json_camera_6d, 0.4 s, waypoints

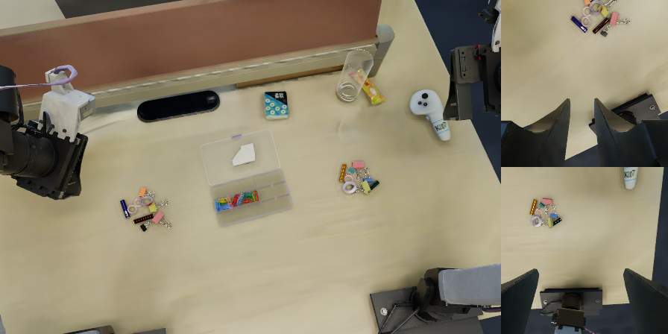R 355 -93 635, -6 -6 100, 99 -12 5, 87. L -293 28 650, 16 9 98, 92 34 -18, 24. Camera 868, 0 -38 -92
{"right": {"position": [0.355, -0.093, 0.635], "rotation": [-0.112, -0.991, -0.071, 0.992, -0.115, 0.052], "gripper": 0.087}, "left": {"position": [-0.293, 0.028, 0.650], "rotation": [0.354, -0.935, 0.027, 0.921, 0.343, -0.184], "gripper": 0.024}}

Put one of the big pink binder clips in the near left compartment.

{"right": {"position": [0.355, -0.093, 0.635], "rotation": [-0.112, -0.991, -0.071, 0.992, -0.115, 0.052], "gripper": 0.087}, "left": {"position": [-0.251, 0.045, 0.695], "rotation": [0.768, -0.639, -0.041, 0.592, 0.733, -0.333], "gripper": 0.024}}
